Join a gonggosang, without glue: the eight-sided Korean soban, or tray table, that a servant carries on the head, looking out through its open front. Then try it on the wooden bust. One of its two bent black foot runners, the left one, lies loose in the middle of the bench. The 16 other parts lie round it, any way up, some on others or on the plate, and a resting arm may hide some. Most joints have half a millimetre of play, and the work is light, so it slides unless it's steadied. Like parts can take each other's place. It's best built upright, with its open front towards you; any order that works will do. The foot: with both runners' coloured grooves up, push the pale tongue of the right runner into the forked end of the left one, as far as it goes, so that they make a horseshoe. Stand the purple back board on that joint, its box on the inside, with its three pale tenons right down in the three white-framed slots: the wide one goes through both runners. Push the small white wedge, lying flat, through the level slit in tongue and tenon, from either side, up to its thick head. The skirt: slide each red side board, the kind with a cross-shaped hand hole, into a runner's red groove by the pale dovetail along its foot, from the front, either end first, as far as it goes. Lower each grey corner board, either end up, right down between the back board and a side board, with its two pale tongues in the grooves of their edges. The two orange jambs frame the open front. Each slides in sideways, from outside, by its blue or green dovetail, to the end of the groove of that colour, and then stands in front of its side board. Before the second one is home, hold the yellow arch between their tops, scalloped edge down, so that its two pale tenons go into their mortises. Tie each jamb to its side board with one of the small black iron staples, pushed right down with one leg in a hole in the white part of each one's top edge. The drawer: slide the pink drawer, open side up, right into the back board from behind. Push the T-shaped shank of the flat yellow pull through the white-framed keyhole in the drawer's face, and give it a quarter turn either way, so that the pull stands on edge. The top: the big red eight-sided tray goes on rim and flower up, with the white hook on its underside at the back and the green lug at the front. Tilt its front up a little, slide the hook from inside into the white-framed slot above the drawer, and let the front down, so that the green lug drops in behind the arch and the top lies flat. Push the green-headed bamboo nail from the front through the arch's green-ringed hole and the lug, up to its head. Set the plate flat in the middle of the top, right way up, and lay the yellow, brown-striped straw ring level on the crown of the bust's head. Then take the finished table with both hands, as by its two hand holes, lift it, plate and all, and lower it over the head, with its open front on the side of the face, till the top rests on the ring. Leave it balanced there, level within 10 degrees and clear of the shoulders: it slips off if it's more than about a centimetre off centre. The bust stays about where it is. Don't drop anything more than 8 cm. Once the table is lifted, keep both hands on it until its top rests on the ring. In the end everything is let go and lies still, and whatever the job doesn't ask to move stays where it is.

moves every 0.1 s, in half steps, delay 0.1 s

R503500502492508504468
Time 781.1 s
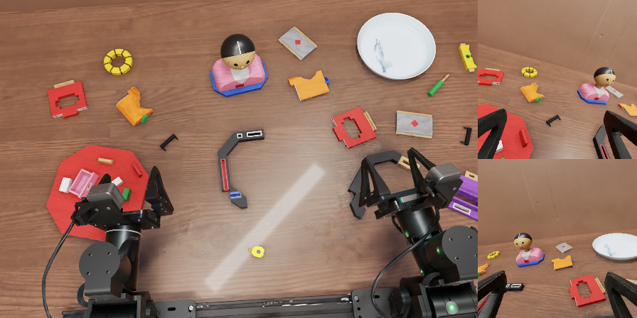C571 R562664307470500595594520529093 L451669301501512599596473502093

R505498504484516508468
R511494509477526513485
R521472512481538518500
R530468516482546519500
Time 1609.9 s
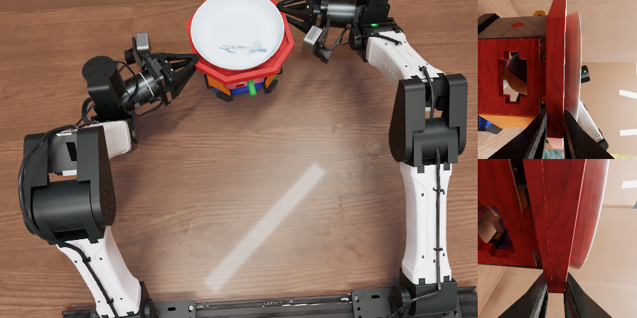C571 R517672389401506511493400495016 L474670361585503553504400499016

R496518499 L496516499
R496518499 L496516499
R496520499 L497516500
R496520499 L497518500
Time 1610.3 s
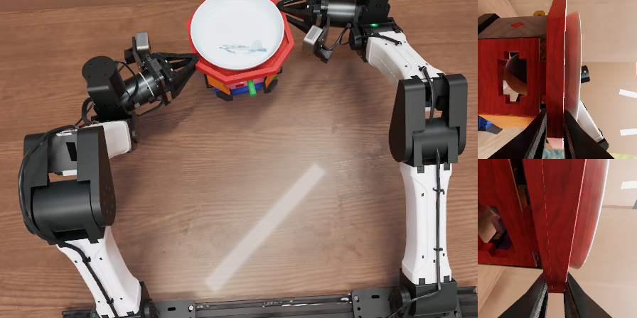C571 R517671390401506511493400495016 L474670361585503553504400499016

R496520499 L496518499
R497520500 L497516500
R497520500 L497516500
R497516500 L497514500
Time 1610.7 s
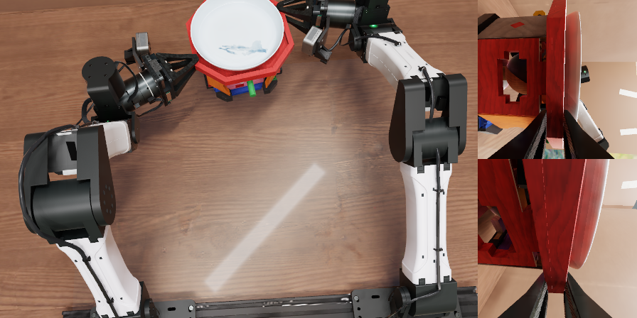C571 R517672389401506511493400495016 L473670361585503553504400499016

R499512502 L499510502
R499508502 L500506500
R499506502 L502504501
R499506502 L502504501
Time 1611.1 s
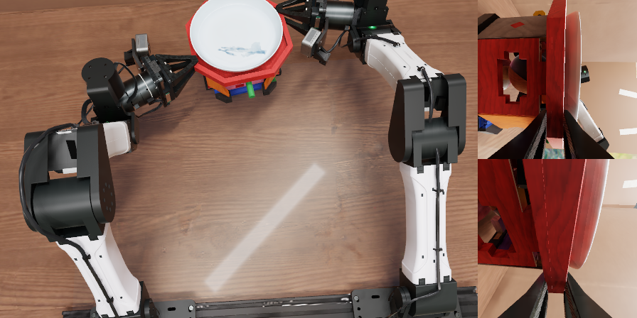C571 R517673389401507512493400495016 L473671361585503552504400499016

R499506502
R500506500
R500506500
R500506500
R500506500
R500506500
R502504501
L500504500
R503502502500500500508 L500504500500500500507
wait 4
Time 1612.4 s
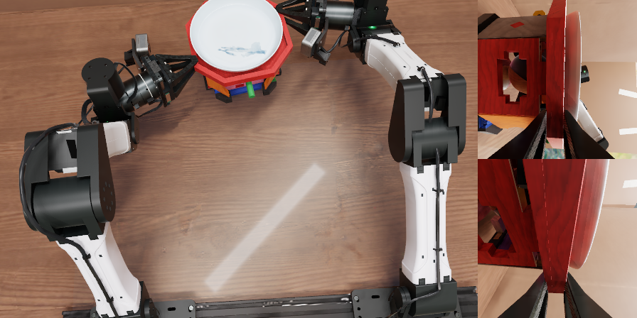C571 R517673389401507512493400496016 L473671361585502552503400499016

R502502501500500500514 L500504500502500501514
hold
R502502501500500500496 L500504500500500500496
R502502501500500500489 L500502500498500499488
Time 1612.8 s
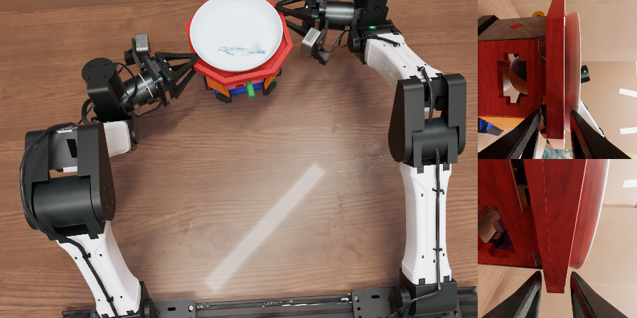C571 R517673389401507512493400496029 L473671361585502552504400498029

R502502501500500500494 L498502499497500500494
hold
hold
hold
